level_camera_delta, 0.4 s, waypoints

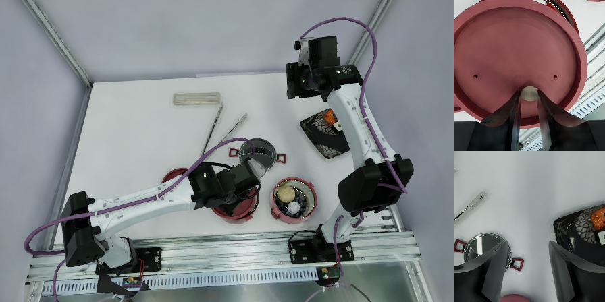R 216 624 548, -12 72 68, 99 1 17, 51. L 4 735 220, 29 92 28, 69 0 -72, 20. Camera 876, -1 88 47, 100 1 0

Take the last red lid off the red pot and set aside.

R500500500501499500501 L486452537501502494480
